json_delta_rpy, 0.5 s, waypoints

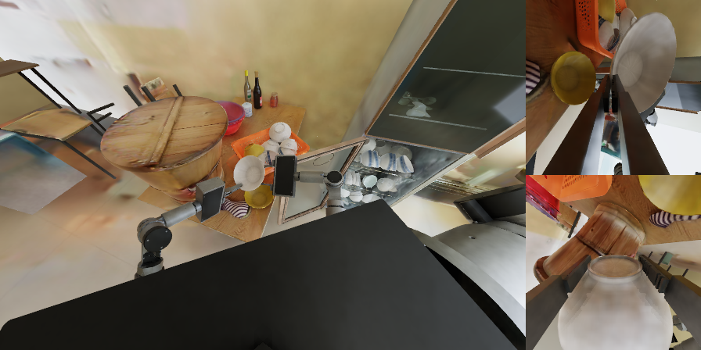R 516 -90 193, 53 79 -31, -79 34 -51, 64. L 480 -12 193, 44 -81 -38, 13 -36 92, 3. Base. Head -16 54. Camera 142 -18 701, 57 -16 -80, -29 -96 -1

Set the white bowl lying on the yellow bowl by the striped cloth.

{"right": {"rotation": {"roll": 0.3, "pitch": -0.4, "yaw": 0.1}, "grip": 1.00}, "left": {"position": {"x": 0.0, "y": 0.0, "z": -2.0}, "grip": 0.00}, "base": {"forward": 0.0, "left": 0.1, "turn_left": -0.1}, "head": {"pan": 0.1, "tilt": -0.1}}
